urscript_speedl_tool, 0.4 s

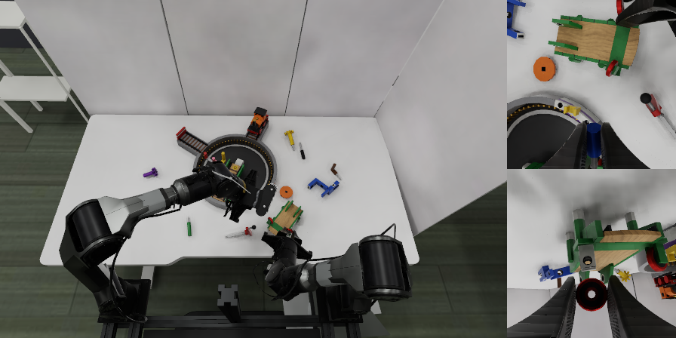R 126 852 276, 19 65 74, -92 -14 36, 23. L 22 767 341, 37 91 16, -39 31 -87, 10. Camera 939, 2 86 51, 100 -3 0

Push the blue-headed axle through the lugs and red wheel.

speedl(in_tool([0.000, 0.000, 0.000, 0.00, 0.00, 0.00]), a=5) # right
rq_move(255) # right
speedl(in_tool([0.050, -0.033, 0.008, -0.05, 0.11, -0.56]), a=5) # left
rq_move(255) # left
